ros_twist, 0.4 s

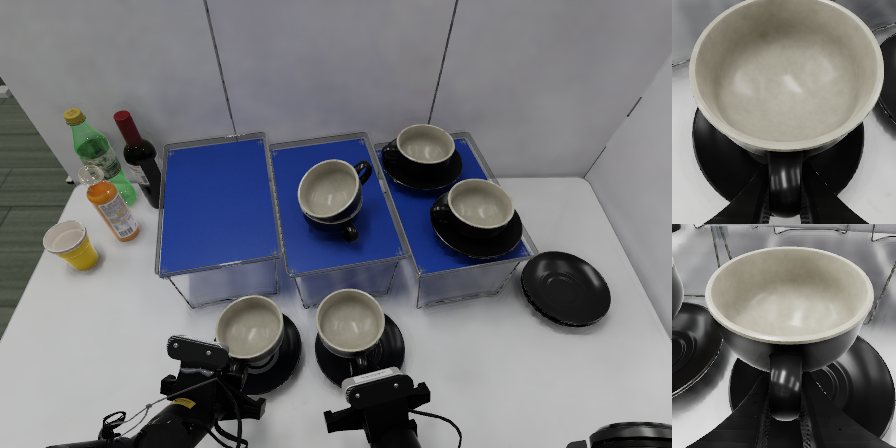R 220 -27 100, 87 27 -42, 28 -96 -4, 15. L 216 161 90, 66 -21 -72, -25 -97 6, 15. Camera 1 8 732, 61 0 -79, 0 -100 0

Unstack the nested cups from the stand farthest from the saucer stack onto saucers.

right_twist: {linear: {x: -0.004, y: -0.006, z: -0.034}, angular: {x: -0.04, y: 0.00, z: -0.09}}
right_gripper: {position: 0.000}
left_twist: {linear: {x: -0.008, y: -0.003, z: -0.019}, angular: {x: 0.01, y: 0.02, z: 0.08}}
left_gripper: {position: 0.000}
